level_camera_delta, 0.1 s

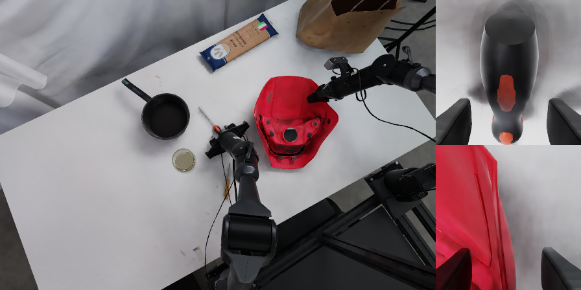R 321 822 320, -53 85 -2, 79 51 34, 42. L 9 879 210, -29 83 47, -78 8 -62, 48. Camera 896, 0 98 19, 100 0 0

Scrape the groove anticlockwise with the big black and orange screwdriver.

R501502500501500499499 L500500500500500500499
